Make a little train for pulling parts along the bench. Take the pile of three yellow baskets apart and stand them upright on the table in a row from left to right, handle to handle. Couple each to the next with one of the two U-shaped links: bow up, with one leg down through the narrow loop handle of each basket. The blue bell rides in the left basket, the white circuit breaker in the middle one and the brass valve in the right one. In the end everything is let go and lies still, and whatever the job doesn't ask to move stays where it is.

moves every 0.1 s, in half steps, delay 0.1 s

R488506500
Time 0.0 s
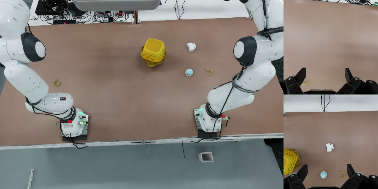C568 R621665484500598518600500504088e628629357 L361692482502600504599497510089e364633360

R476514497
R442532494
R412548491500502502500
R376564486500506502493
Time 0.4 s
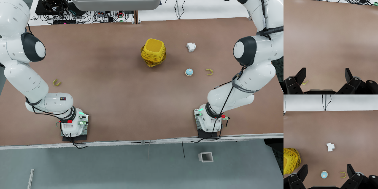C568 R617668484499598517600500505088e627629357 L361692482502600504599497510089e364633360

R357576480500508502493
R349580475500512504485
R351580473500514504492
R357580474498516504483
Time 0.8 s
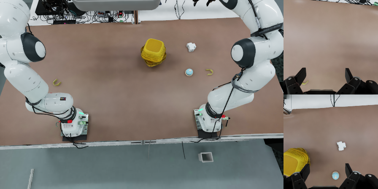C568 R594680483496599516600503502077e624630357 L361692482502600504599497510089e364633360

R359578478498516504490
R359580482498518506480
R356582488498518506489
R354584491496520506479
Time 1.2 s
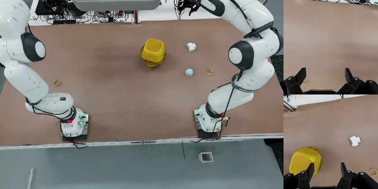C568 R571692478494599513600507494058e620630358 L361692482502600504599497510089e364633360

R352584491496520506488
R350582493496520508478
R350580497496520508488
R348578499496522508477
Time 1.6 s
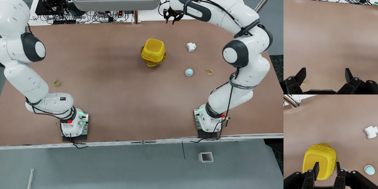C568 R548706474490599510598511484037e614633363 L361692482502600504599497510089e364633360

R348576501496522508488
R344578503496520508478
R344580505496520506489
R352578507496518506483
